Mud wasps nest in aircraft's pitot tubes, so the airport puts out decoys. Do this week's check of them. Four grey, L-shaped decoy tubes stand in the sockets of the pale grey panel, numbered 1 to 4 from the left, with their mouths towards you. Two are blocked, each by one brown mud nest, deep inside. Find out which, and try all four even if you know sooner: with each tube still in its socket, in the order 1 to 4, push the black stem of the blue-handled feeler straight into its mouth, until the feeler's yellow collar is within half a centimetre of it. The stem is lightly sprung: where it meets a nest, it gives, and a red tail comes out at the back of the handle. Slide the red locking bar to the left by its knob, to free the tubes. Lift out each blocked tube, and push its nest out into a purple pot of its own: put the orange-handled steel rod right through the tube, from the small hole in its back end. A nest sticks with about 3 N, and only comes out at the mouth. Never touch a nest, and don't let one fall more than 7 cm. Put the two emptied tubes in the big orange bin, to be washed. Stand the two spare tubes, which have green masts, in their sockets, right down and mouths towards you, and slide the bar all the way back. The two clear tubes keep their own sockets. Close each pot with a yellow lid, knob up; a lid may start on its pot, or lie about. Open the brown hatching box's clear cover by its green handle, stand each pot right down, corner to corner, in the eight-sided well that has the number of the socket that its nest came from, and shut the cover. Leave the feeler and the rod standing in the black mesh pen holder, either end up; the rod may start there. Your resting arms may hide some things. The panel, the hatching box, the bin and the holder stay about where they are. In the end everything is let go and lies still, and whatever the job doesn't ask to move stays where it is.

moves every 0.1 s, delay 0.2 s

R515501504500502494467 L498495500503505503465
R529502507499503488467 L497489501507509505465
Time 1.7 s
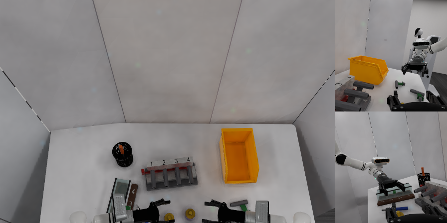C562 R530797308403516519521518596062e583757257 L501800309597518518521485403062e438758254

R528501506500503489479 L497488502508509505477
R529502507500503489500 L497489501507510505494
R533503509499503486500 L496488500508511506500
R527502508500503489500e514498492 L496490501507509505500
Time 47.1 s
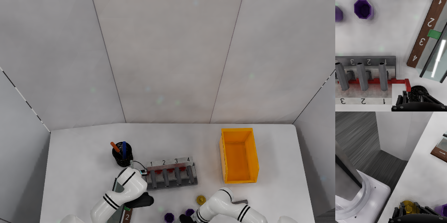C562 R505829287457586474447500585026e582746278 L465809349496593537401501488022e433739280

R505479504
R503495502
hold
hold
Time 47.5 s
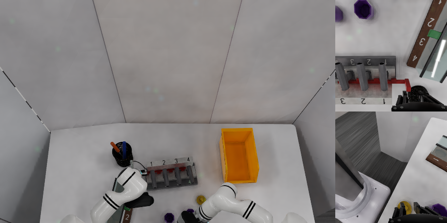C562 R506820288457586474447500585026e585743280 L465809349496593537401501488022e433739280

hold
R495499506500507499500 L489494510505497499505
R489497512499514498500 L479488519510494497505
R489497510500511500500 L480490516508495497500
R488497510500511500500 L480491516508495497500
R486497513500515499500 L478488521511494497500
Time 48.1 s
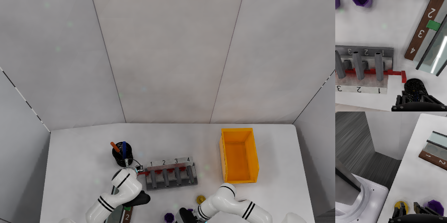C562 R505820291456587478458502591026e585744280 L460806354496590544402504483026e429739277

R487496511500511500500 L480491516509494498500
R489496510500511500500 L481491516508495497500
R489497514500515499500 L478487520510494496500
R489496511501510500500 L479489516509495497500
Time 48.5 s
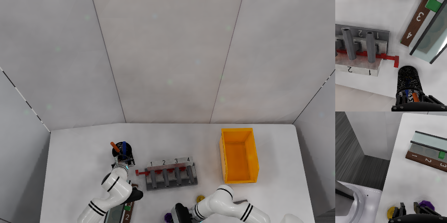C562 R500819295455588486475503597026e583745279 L452802361496583555403511477026e425741273

R491496511500511500500 L481490516509495497500
R490496515499515499500 L478488520511494497500
R491496512500511500500e497497504 L481491516508495498500
R492496513501512500500e498496505 L490498506503498499500e494496499
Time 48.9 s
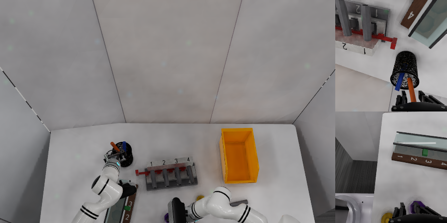C562 R497818301454589494495504600026e582745279 L444797369495575566406519471026e421742269

R495496518500516499500 L498499502e494495501
R495494522500517498500
R496494521500518498500
R497494521500518499500
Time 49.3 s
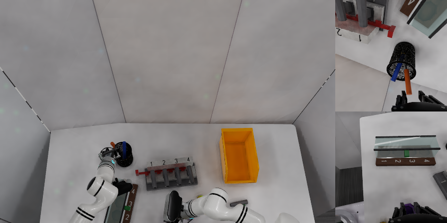C562 R495816307456589503518505598026e580745280 L440795371494572569407522469026e419742268

R498494521500518499500
R498494522500518498500e490494508
R498495521499518498500e489492510
R500495522500518498500 Le496494503
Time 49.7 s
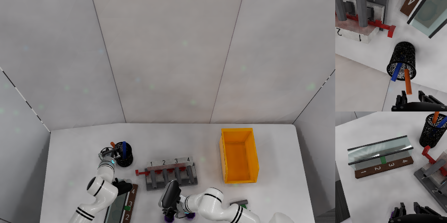C562 R495814316460591515545505589026e576745281 L440795371494572569407522469026e419741268

R501495521500518498500 Le495493503
R501495518500518498500 L499498501
R502496517499518498500e487490509
R504497515499518498500e489488511
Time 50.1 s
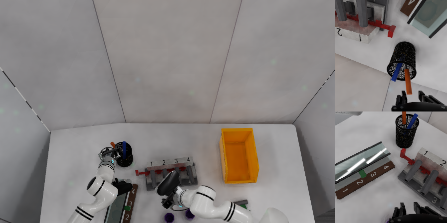C562 R496812325469592524568504573026e570742284 L440795371494572570407522470026e418740268

R506496517500518498500
R508496515500518498500
R507497512500518498500
R508497511499518498500e487488508
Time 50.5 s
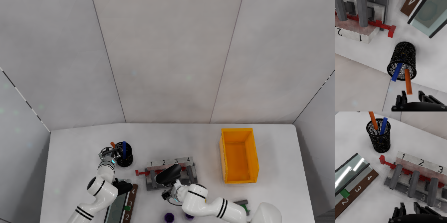C562 R498811332479593530586503551026e565739287 L440795371494572569407522469026e418740268

R509497510499518498500e488486509 Le496494503
R511496513500517497500 Le496494503
R511497513500517497500
R510498514500510499500
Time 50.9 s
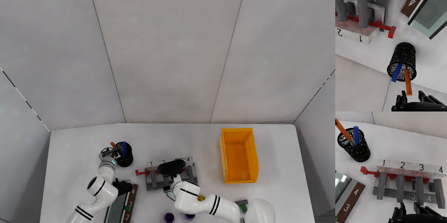C562 R502810337490594534597501525026e560735289 L440796371494572569407522469026e417739269

R512499516e507489509
R509499512e509489509
R505505510
R500511507
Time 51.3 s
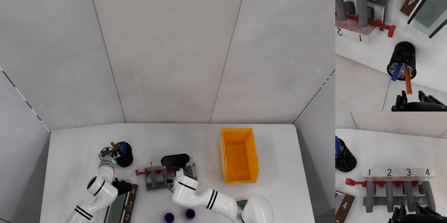C562 R507809342496594534599499513026e558732291 L440795371494572569407522469026e417739269

R501512505
R499510503
R499509502e498495502 Le497495503
R499508502e498494503 Le497494503
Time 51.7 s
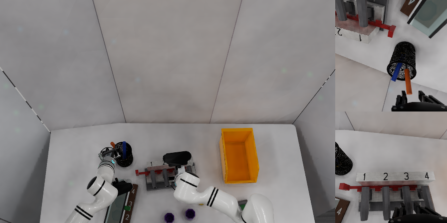C562 R508813345496594535599500513026e559731291 L440795371494572569407522469026e417738269

R499505504
R499505503
R498506502
R498506502
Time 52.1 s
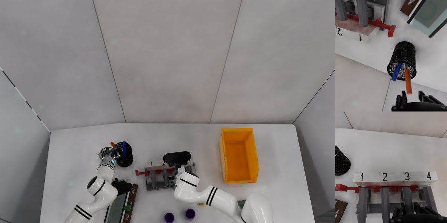C562 R508816346496594534599499513026e558731292 L440795371494572570407522470026e416737269

R498504500
R498501499e499495503
Re500495503
R499499502
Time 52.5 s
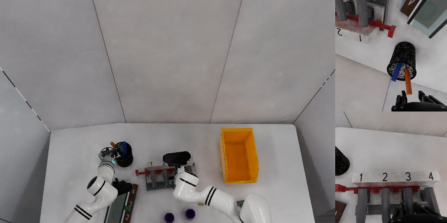C562 R508817346496594534599499513026e557731292 L440795371494572569407522469026e416737269

hold
hold
hold
hold
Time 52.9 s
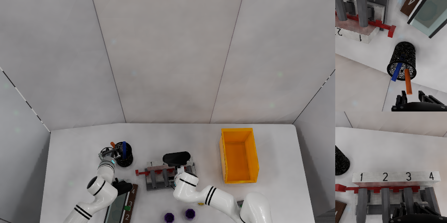C562 R508817347496594534599500513026e557730292 L440795371494572569407522469026e416737270

R500501500 L499509508
R501503501 L498517516
R501502500499500500473 L499519516
R501501500499500500473 L501516514
R500500500500501500483 L502511509
R500500500500501500483 L502507505
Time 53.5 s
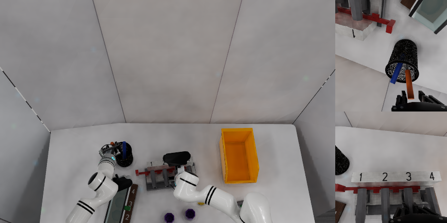C562 R508818347496594534599500513018e557730292 L439801377494571570407522469026e419738272

R500500500500500500483e501494504 L501503502500500500473
Re502494504 L500502500500499500473
L500501500500499500485
L500502499499500500486
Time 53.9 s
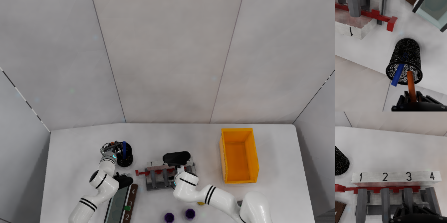C562 R508818347496594534599500513018e557729293 L440803379494571570407522469015e421738274

L499501499499500500486
L498501499500500500486
R501495500 L498501499
R500490500
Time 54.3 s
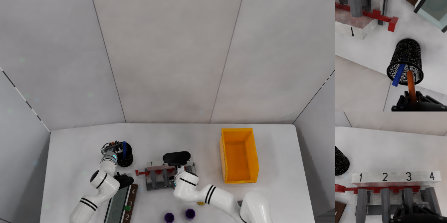C562 R508818347496594534599500513018e557728293 L440803379494571570407522469014e421738274

R500487498
R501486497
R502482489 L498493501
R504478482 L496485502e493489505
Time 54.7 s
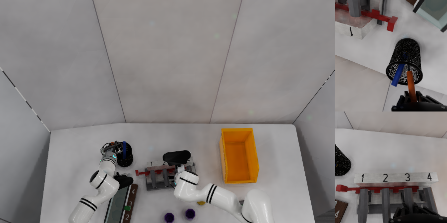C562 R508814346496594534599500513018e559727294 L440803379494571570407522469014e421738274

R504487489 L496475503e491485506
R504497499 L498469503
R502500501e501494503 L501465503
Re501493503 L502465502
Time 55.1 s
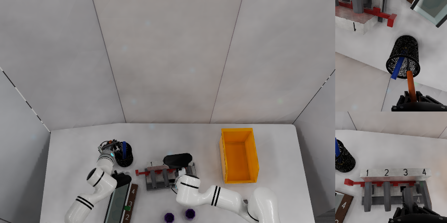C562 R508808341495594534599500513018e562725295 L438797379494572569408522469014e418734275

R500498502 L503469502
L501481501
L501484501
L501484501
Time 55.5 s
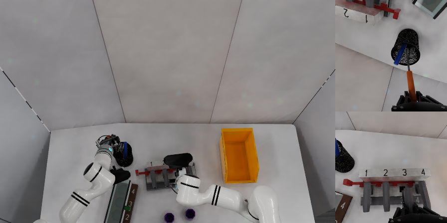C562 R509808341496594534599500513018e562724296 L439785379494572569407522469014e416729276

L502482502
L502486501
L502489501
L502490502
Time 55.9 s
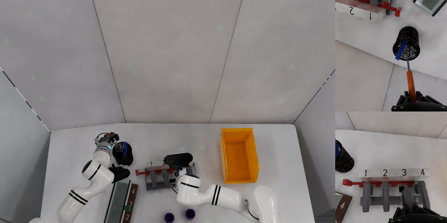C562 R509808341496594534599500513018e562724296 L439780379494572569407522469014e415726277

L502491502
L502491501
L502491501
L502491501
